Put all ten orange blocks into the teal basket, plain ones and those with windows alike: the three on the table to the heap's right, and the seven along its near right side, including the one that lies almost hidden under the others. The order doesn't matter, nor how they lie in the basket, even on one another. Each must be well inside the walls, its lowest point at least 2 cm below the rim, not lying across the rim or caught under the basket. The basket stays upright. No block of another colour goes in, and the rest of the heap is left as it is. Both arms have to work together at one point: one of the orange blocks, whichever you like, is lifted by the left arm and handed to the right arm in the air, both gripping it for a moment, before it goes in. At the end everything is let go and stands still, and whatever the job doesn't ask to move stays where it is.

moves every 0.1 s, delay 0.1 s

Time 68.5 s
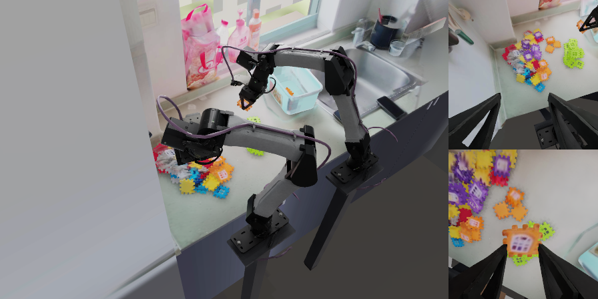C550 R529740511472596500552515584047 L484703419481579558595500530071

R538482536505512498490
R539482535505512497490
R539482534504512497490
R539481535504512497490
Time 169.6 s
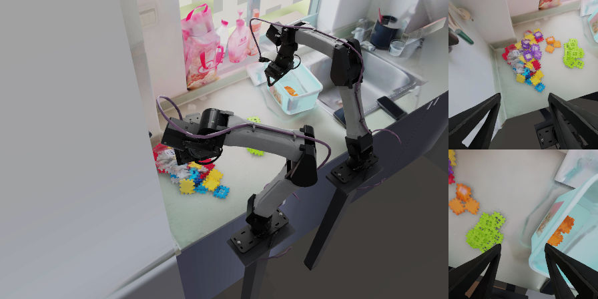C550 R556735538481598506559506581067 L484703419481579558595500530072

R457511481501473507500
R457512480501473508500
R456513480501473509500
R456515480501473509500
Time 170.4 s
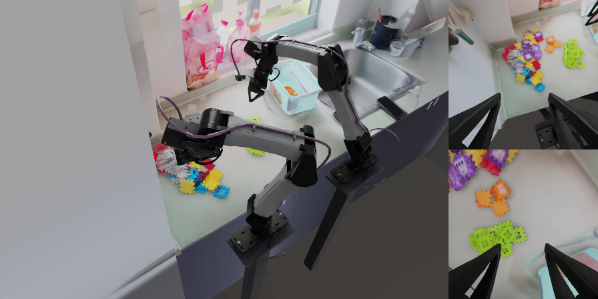C550 R533745527471595494511510599067 L484703419481579558595500530072

R465510485502480509500
R466510483501481509500
R464511482501480509500
R467510484501483508500
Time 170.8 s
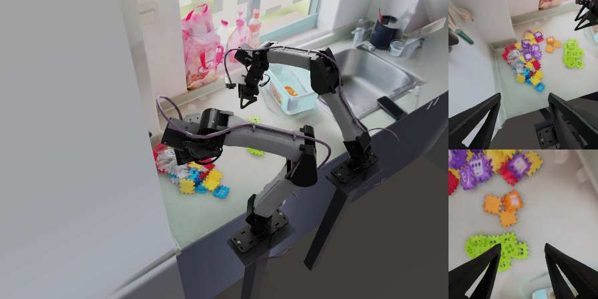C550 R523749523466593489491508599067 L484703419481579558595500530072

R464514480501481507500
R465514479500482507500
R464513480500482507500
R470515480499485506500
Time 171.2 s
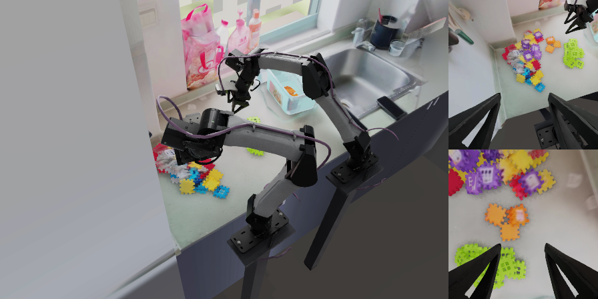C550 R513754519463592485475505597067 L484703419481579558595500530072

R477515482499488504500
R483513485499491503500
R485511488499493503500
R486508489499494503500
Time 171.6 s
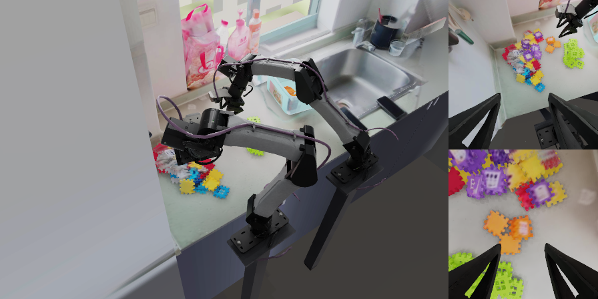C550 R507759516462591482465504594067 L484703419481579558595500530072

R487507489499494503500
R488507489498494503500
R489507489498495503500
R489508489498495503500
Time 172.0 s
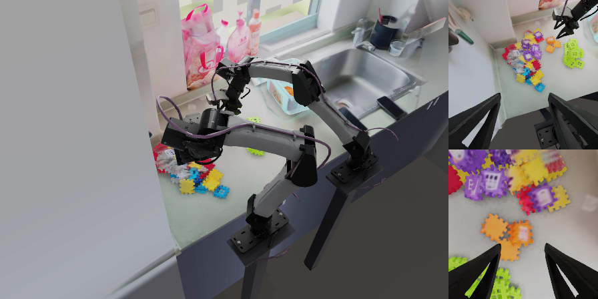C550 R504761515461590481462503592067 L484703419481579558595500530072

R490507489498495502500
R491505490498496502500
R493503490498496502500
R496501490498497501500
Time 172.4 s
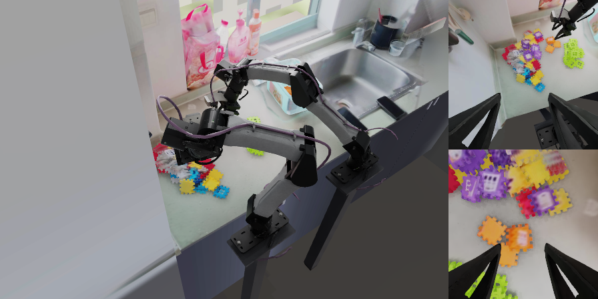C550 R503763515461590481460502592067 L484703419481579558595500530072

R496501491498497501500
R496501491498497501500
R496501491498497501500
R497502491498498501500
R499502494
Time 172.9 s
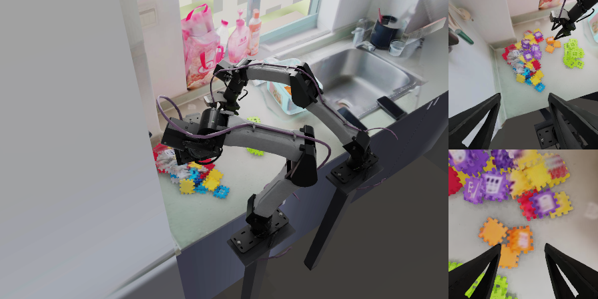C550 R502762513460589480459502591067 L484703419481579558595500530072

R500502497
R502503499
R502502500
R502501500
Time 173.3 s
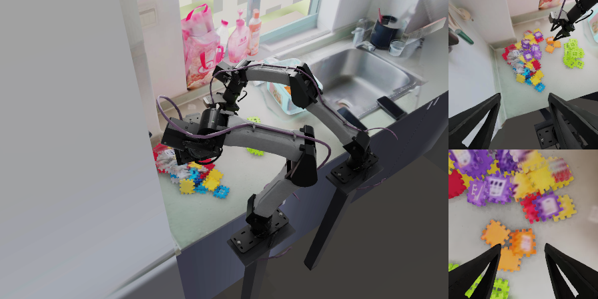C550 R501763512460589478458504591067 L484703419481579558595500530072

R500498502
R500497502
R500497501
R500497501
R500497501
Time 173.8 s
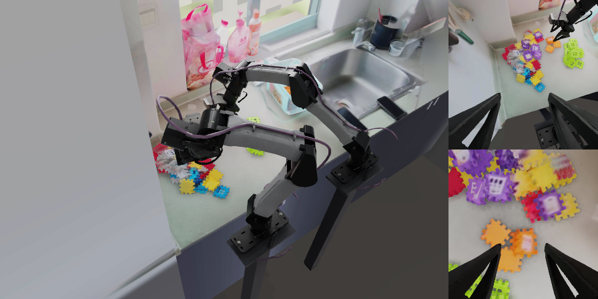C550 R502764512461589478458504591067 L484703419481579558595500530072

R500496501
R500496501
R500503501
R501509502501499500500
R501512501
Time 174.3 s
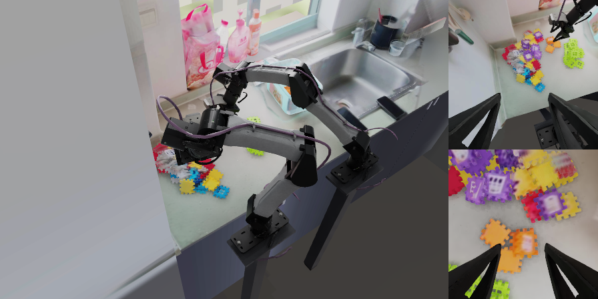C550 R502765512461589477458504591067 L484703419481579558595500530072

R499511502
R499512501
R499512502
R500513502501498500500
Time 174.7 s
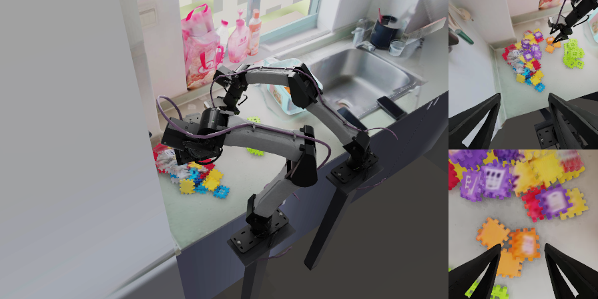C550 R502768511461589478457504590067 L484703419481579558595500530072

R500513502
R501515501
R502515500
R502515499
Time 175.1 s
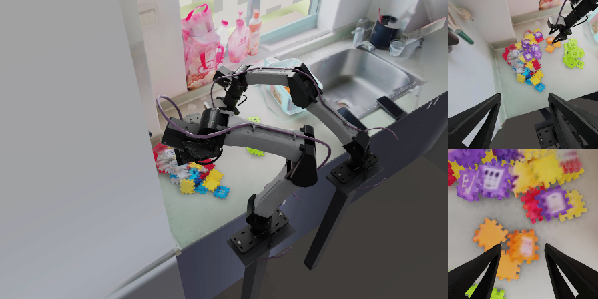C550 R501769512460589478456502590067 L484703419481579558595500530072

R502513499
R501512500
R502512500
R502512500
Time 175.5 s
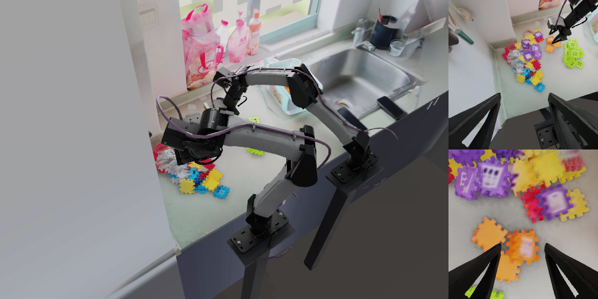C550 R501769512460589478456502590067 L484703419481579558595500530072

R502511499
R502509499
R501504500
hold
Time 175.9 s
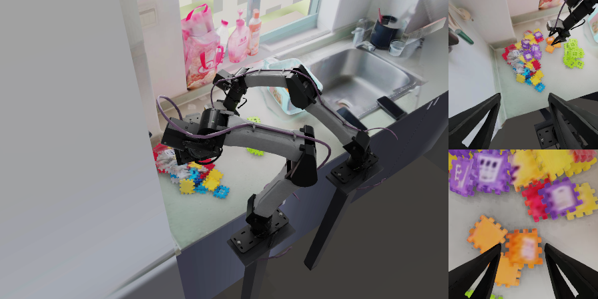C550 R502772512461589477455503589067 L484703419481579558595500530072

hold
hold
hold
R501502500
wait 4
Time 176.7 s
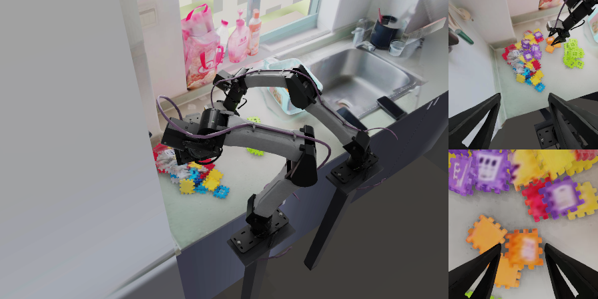C550 R502773511461589477455503589067 L484703419481579558595500530072

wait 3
R500499501500500500460
R500499501500500500460
R499499500500500500460
R499499500500500500460
